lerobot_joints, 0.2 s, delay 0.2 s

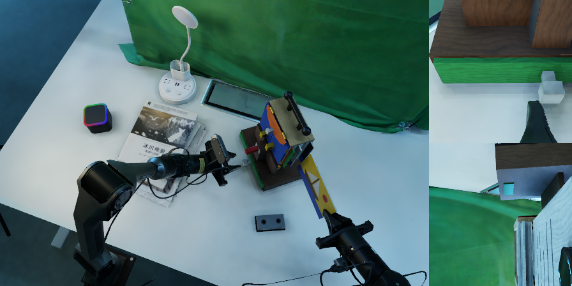R joints -19 73 -32 80 49 70, 310 -226 173, 66 56 -50, -62 78 6, 4. L joints -22 112 -53 59 -30 -33, 408 57 58, 53 -65 -54, -78 -62 -1, 35. Camera 31 -19 1020, 39 15 -91, 35 -94 0
{"right_j1.pos": -18.8, "right_j2.pos": 73.4, "right_j3.pos": -32.3, "right_j4.pos": 80.1, "right_j5.pos": 49.5, "right_j6.pos": 69.5, "right_grip.pos": 4, "left_j1.pos": -21.6, "left_j2.pos": 111.8, "left_j3.pos": -53.3, "left_j4.pos": 59.4, "left_j5.pos": -30.4, "left_j6.pos": -32.9, "left_grip.pos": 35}

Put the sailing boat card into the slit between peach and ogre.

{"right_j1.pos": -18.8, "right_j2.pos": 73.4, "right_j3.pos": -32.3, "right_j4.pos": 80.1, "right_j5.pos": 49.5, "right_j6.pos": 69.5, "right_grip.pos": 0, "left_j1.pos": -21.5, "left_j2.pos": 111.9, "left_j3.pos": -52.9, "left_j4.pos": 60.0, "left_j5.pos": -30.6, "left_j6.pos": -33.9, "left_grip.pos": 36}
